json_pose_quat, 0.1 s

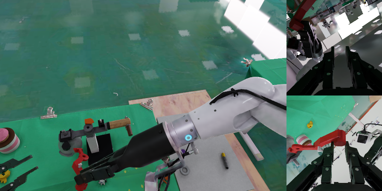R 373 34 302, -5 87 -49, -63 35 69, 21. L 392 131 373, 50 -86 -9, 79 41 45, 21. Camera 220 -48 763, 63 -19 -75, -20 -98 7
{"right": {"position": [0.373, 0.034, 0.302], "rotation": [0.149, -0.302, 0.807, 0.485], "gripper": 0.021}, "left": {"position": [0.392, 0.131, 0.373], "rotation": [0.645, 0.509, 0.537, -0.191], "gripper": 0.021}}

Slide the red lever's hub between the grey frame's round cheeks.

{"right": {"position": [0.377, 0.030, 0.295], "rotation": [0.175, -0.371, 0.798, 0.441], "gripper": 0.008}, "left": {"position": [0.392, 0.130, 0.374], "rotation": [0.645, 0.509, 0.538, -0.191], "gripper": 0.022}}
